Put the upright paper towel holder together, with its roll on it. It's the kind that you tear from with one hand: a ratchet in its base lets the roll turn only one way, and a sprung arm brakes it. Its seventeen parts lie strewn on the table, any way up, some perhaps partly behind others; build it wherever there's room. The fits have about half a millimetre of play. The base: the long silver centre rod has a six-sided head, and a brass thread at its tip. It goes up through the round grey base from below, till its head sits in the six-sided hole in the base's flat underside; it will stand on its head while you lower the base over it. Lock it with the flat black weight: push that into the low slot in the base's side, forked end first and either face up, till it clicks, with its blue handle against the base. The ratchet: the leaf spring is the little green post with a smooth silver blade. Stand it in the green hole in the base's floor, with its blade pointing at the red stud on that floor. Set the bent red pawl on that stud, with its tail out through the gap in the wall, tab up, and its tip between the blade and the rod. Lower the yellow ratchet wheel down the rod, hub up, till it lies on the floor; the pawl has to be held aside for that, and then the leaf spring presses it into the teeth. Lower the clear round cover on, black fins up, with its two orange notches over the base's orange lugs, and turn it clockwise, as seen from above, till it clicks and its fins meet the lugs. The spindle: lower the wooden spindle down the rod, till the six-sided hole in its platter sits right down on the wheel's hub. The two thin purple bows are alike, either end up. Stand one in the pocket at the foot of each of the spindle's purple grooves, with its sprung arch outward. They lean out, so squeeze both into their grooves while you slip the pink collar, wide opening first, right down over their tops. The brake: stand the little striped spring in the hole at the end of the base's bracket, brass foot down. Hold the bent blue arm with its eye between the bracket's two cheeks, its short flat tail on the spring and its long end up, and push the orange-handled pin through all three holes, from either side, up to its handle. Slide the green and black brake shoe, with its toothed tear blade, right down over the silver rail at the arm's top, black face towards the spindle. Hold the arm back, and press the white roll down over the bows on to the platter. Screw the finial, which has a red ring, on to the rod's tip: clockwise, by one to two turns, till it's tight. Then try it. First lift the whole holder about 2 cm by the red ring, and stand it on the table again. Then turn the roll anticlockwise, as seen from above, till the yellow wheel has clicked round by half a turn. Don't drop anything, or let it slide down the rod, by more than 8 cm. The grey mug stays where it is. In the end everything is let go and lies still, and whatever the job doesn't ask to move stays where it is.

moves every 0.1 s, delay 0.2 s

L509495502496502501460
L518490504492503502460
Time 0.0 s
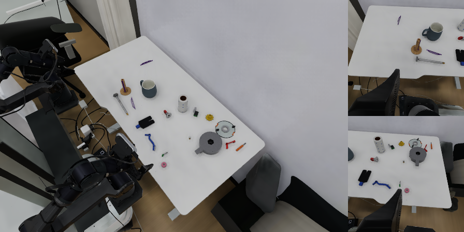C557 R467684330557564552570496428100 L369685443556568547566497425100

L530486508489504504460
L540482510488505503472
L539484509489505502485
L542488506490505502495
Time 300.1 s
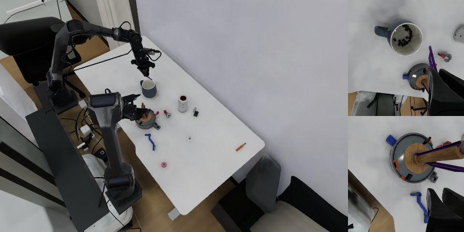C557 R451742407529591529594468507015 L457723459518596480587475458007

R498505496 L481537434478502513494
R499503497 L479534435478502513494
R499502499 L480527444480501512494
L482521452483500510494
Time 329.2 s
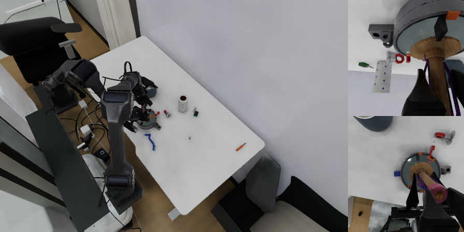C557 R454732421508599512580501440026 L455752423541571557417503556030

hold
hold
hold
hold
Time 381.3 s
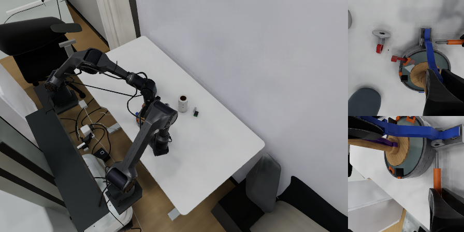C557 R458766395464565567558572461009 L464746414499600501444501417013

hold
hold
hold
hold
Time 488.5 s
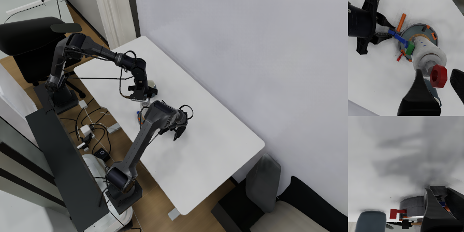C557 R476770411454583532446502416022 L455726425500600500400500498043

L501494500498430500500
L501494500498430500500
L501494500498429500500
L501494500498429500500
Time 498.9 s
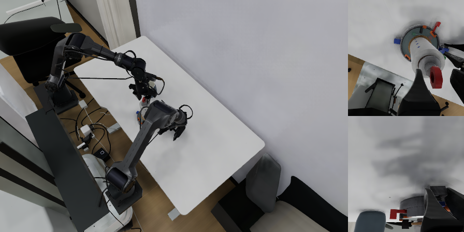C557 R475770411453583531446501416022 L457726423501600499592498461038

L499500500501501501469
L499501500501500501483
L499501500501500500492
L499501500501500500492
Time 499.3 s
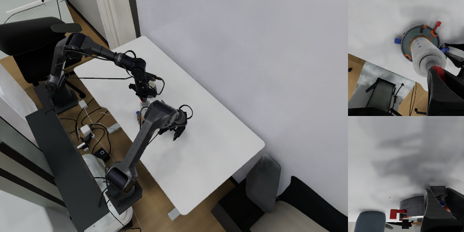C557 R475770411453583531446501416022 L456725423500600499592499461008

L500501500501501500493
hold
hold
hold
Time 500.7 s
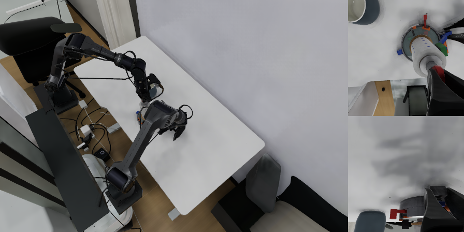C557 R475770411453583531446501416022 L456725423500600500545500410008

L500503501501552500493
L499503501501551500493
L499503501501550500493
L499503501501546500493
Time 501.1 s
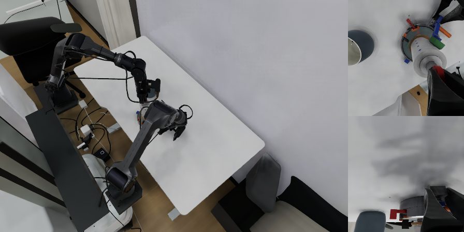C557 R475770411453583531446501416022 L456726423501600500489500401008

L499503500500542500493
L499503501500534500493
L498503501500527500493
L498503501500523500493
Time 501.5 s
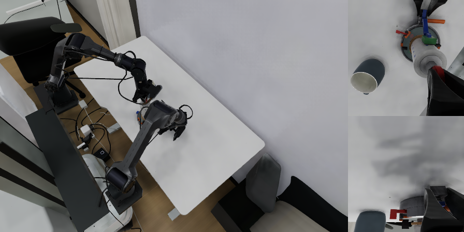C557 R475770411453583531446501416022 L456726423501600500444500417008

L498503501500521501493
L498503501500521501493
L498503502500521501493
L499503502500521500493
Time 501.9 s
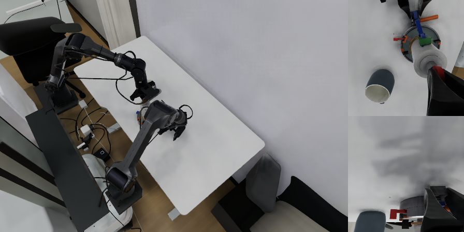C557 R475770411453583531446501416022 L456726423501600500427501432008

L499503502500522500493
L499503502500522500493
L498503502500522501493
L498503503501521501493
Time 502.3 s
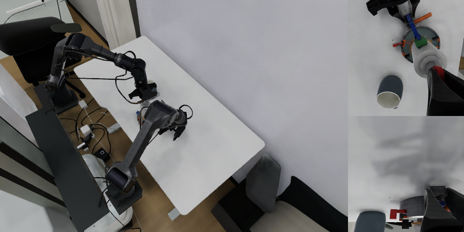C557 R475770411453583531446501416022 L456726423501600499413501450008

L498503503501521501493
L500500500500500500493
L500500500500500500493
hold
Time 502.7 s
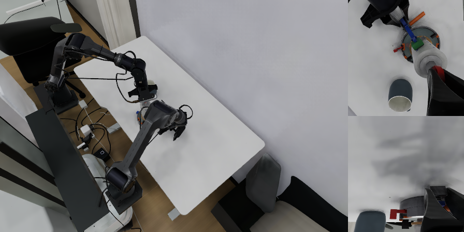C557 R475770411453583531446501416022 L456726423501600499406501465008

hold
hold
L500501501500503500493
L500501501500505500493
L500502501500507500493
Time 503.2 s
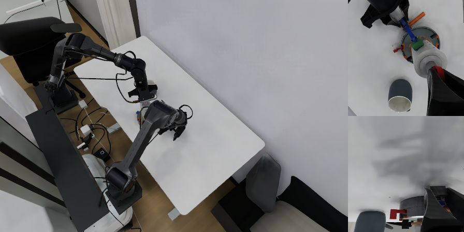C557 R475770411453583531446501416022 L456726423501600499407501464008

L500502501500509500493
L500502501500510500493
L500502501500510500493
L500502501500510500493
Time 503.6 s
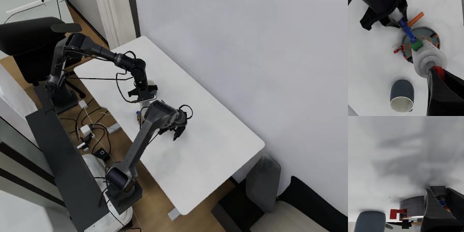C557 R475770411453583531446501416022 L456726423501600499405501469008

L500500500500500500493
L500500500500500500493
hold
hold
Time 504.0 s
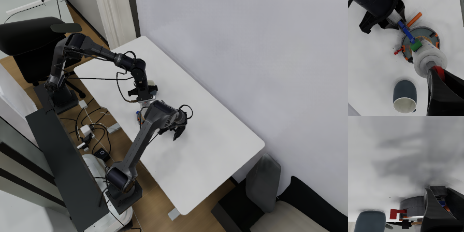C557 R475770411453583531446501416022 L456726423501600499404501472008

R500500500500500501530
R500500500500500501530
R500499500499501501519
hold
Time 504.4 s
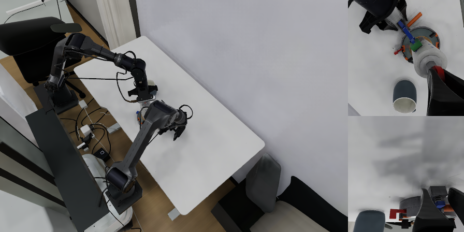C557 R475770411453583531447502415049 L456726423501600499404501472008

hold
hold
hold
R503495498
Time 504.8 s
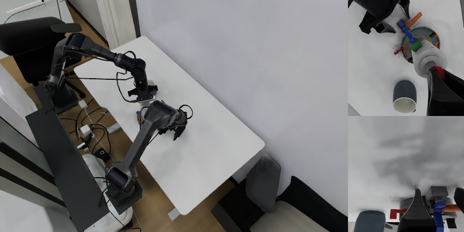C557 R475770411453583531446502416051 L456726423501600499404501472008

R507491495
R509487494
R510484495
R505488496
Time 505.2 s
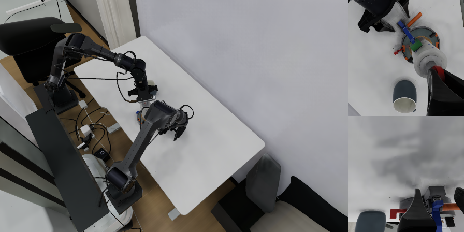C557 R477768410453582531446501416051 L456726423501600499404501472008

R501493496
R498497497
R497498497
R498498498
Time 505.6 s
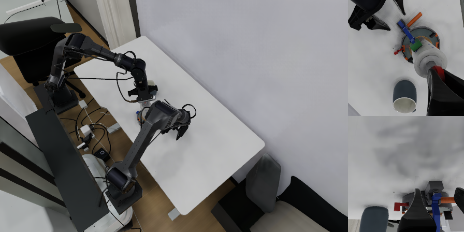C557 R479766410453582532446501416051 L456726423501600499404501472008

R498498498
R499498499
hold
hold
hold
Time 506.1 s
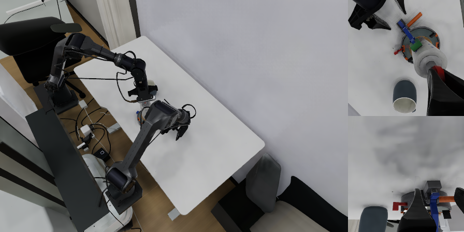C557 R479765409453582531446501416051 L456726423501600499404501472008

hold
L500497500
L500494500
L500489500
L500484500
L500481500
L500478500
L500480500
L502481500
L504481500
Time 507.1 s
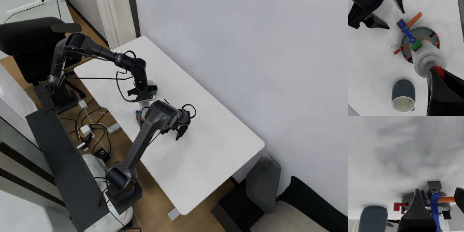C557 R478765409453582531446501416051 L455725423499600499404498472008

L504481500
L504482500
L504482500
L504483500
L506485499500500496493
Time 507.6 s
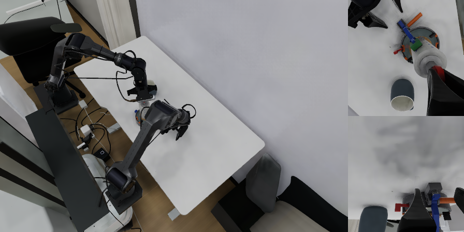C557 R478765409453582531446501416051 L454724423497600499404497472008

L507489499500500496493
L506494499500500497493
L503498499
hold
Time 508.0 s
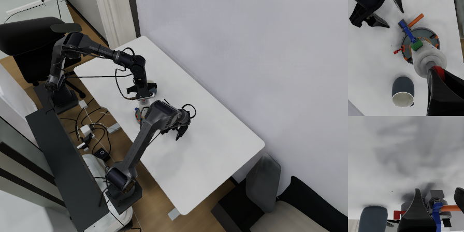C557 R478765409453582531446501416051 L455720423500600499404500472008

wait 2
L501500499
L500498500
L500499500
L502499500
L502504500
L502508500
L502512500
L500515501
L499517501
L498518501
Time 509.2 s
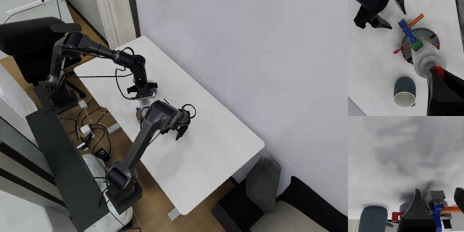C557 R478765409453582531446501416051 L456721423501600499404501472008

L498518501
L498515501
L498513502
L498512502
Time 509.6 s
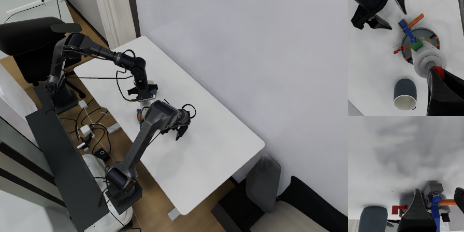C557 R478765409453582531446501416051 L456724423501600499404501472008

L498510502
L498509502
L498509502
L497509502
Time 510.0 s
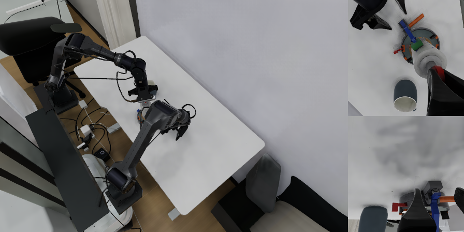C557 R478765409453582531446501416051 L456725423502600499404501472008

L497509502
L498508502
L498506501
L498506501
L498505501
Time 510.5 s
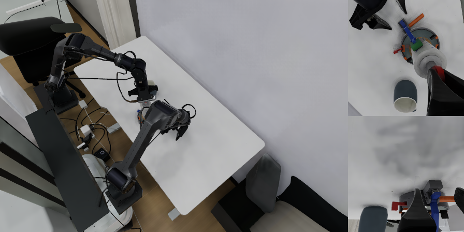C557 R478765409453582531446501416051 L456726424502600499404501472008

L498505501
L498504500
L498504500
L498504500
L498504500
L498504500
L498503500
L498503500
L498503500
L498503500
L499503500
L499503500
L499502500
L499502500
L499502500
L499502500
R496503500500503500488 L499502500
R493505500500505500488 L499502500
R494505500500505500494 L499502500
R497506503501505499494 L499502500
R498506505501504499494 L499502500
